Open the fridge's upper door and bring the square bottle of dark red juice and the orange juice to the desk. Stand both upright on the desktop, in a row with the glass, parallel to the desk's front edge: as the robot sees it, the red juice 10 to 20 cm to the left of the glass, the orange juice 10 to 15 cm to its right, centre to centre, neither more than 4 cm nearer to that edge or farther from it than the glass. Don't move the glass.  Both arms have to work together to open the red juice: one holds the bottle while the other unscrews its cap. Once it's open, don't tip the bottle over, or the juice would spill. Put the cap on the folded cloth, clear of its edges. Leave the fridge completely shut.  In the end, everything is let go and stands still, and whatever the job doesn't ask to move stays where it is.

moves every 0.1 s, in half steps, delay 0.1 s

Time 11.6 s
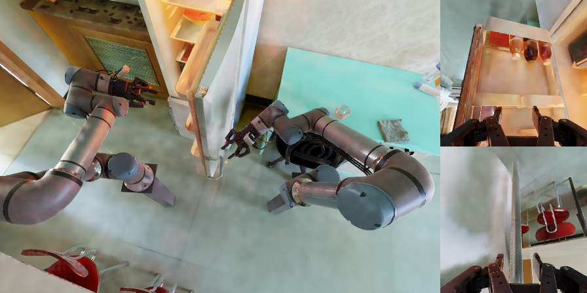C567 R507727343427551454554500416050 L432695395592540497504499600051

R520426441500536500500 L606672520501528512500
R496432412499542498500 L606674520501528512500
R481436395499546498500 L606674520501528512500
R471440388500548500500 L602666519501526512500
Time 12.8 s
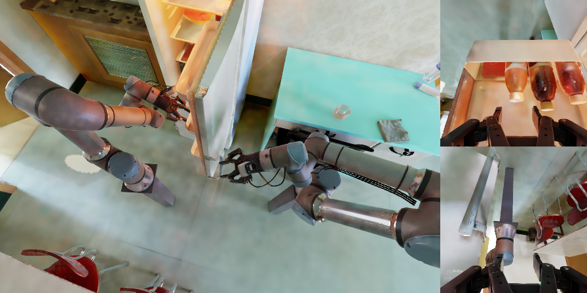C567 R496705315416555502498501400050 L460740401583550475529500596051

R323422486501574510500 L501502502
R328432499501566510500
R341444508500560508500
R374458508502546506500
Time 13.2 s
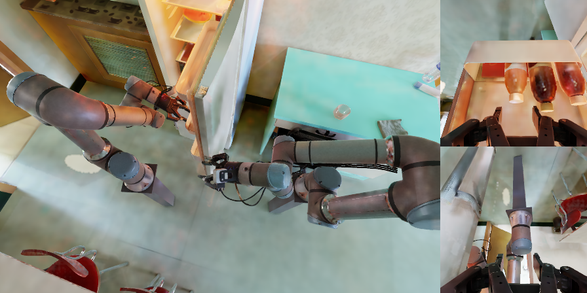C567 R476695315419552527468500405050 L460741401583550475529500596051

R405470508501534504500
R439484504501522502500
R463492501501512502500
R480498501500506500500
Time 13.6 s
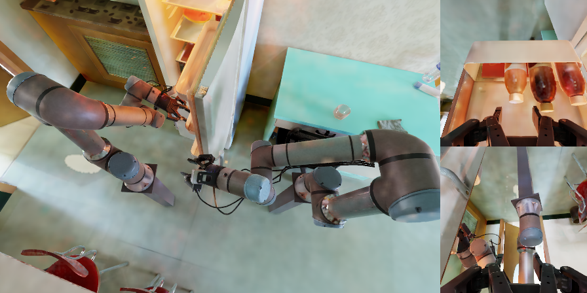C567 R465692316422550538456500410050 L460741401583550474529500596051

R490500501
R494502500
hold
hold
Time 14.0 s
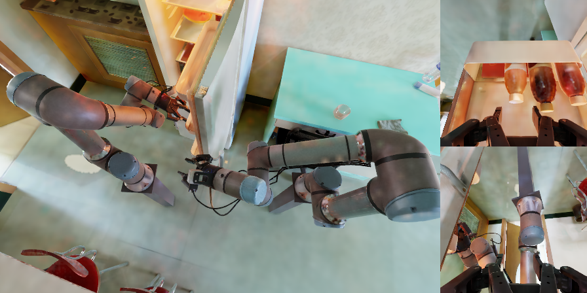C567 R464691316423550539455500411050 L460741401583550475529500596051

hold
hold
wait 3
R502498499501500502537 L508506498
R502498499501500502537 L514510496
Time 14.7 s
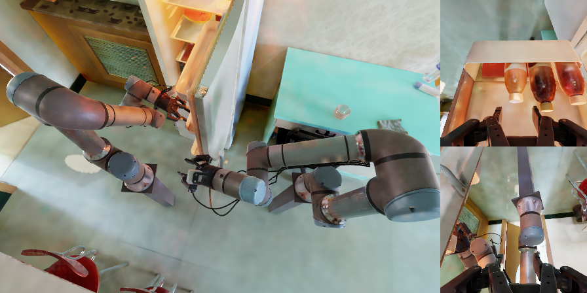C567 R464692316423550539455500411050 L460741401583550475529500596051

R502498499501500502537 L535522491
R502500499500500500537 L552534486
R500500500500500500526 L571546479
R500500500500500500512 L585556476
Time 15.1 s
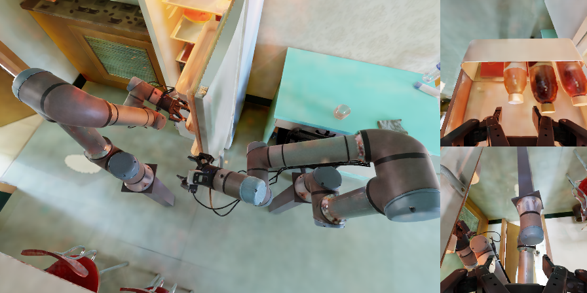C567 R464692315423550539455500411088 L465743400583550475529500596051

L590558472
L590558472
L574548475
L559538480
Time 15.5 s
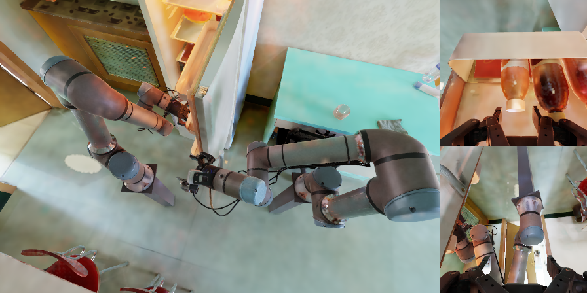C567 R464692315423550539455500411087 L474749398583550475529500596051

L538526486
L523516492
L512510497
L506506498
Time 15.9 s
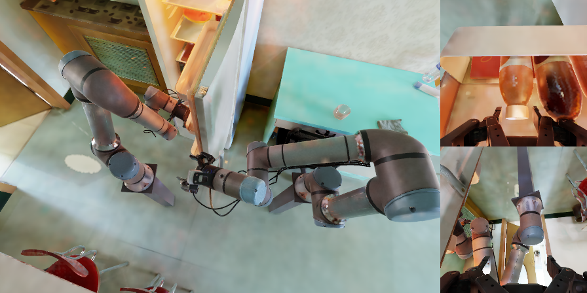C567 R464692315423550539455500411087 L479752395583550475529500596051

L502504499
hold
hold
hold
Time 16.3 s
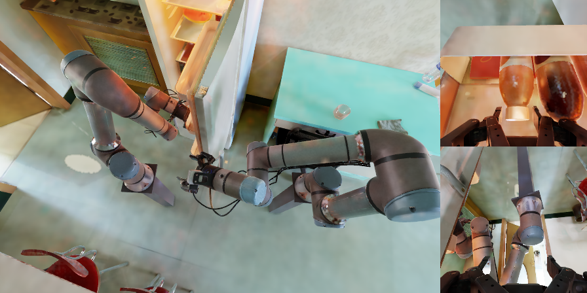C567 R464692315423550539455500411087 L480753395583550475529500596051

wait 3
L500500500500500500460
L500500500500500500460
L500500500500500500460
hold
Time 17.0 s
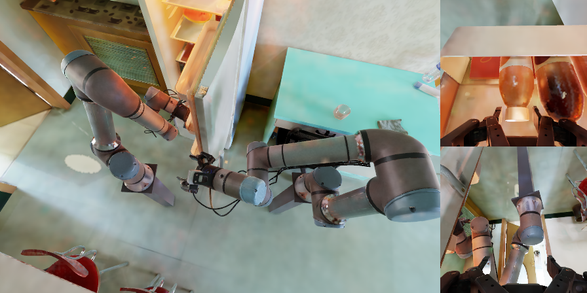C567 R464692315423550539455500411087 L480753395583550475529500596046

L500500500500500500460
L500500500500500500463
L500488500500500500463
L502476499500500500463
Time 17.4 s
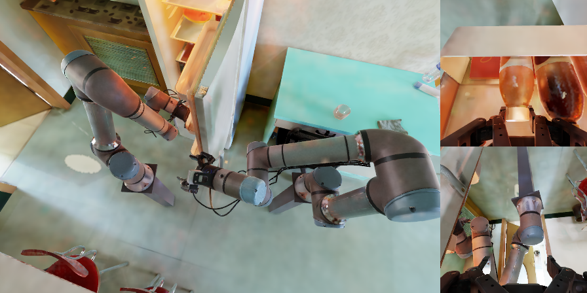C567 R464692315423550539455500411087 L480753395583550475529500596037

L502442499
L502408499
L504378499
L504356499
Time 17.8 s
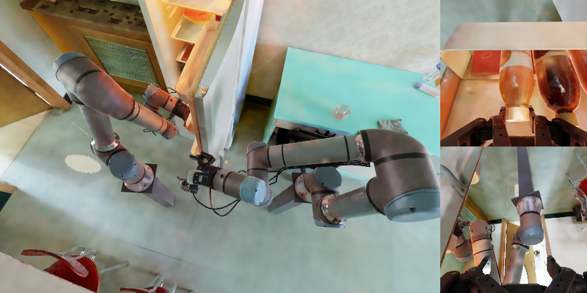C567 R464692315423550539455500411087 L480746395582551474529501596037

L492356502
L480360503
L441386513
L407408522
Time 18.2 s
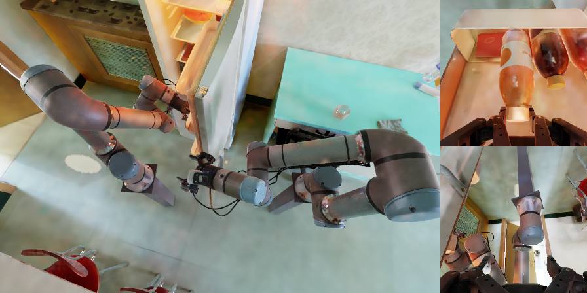C567 R464692315423550539455500411087 L479729396582551474529501596037

L372424517501502498490
L349430508501506498490
L351422469499512498490
L358412430499520498490
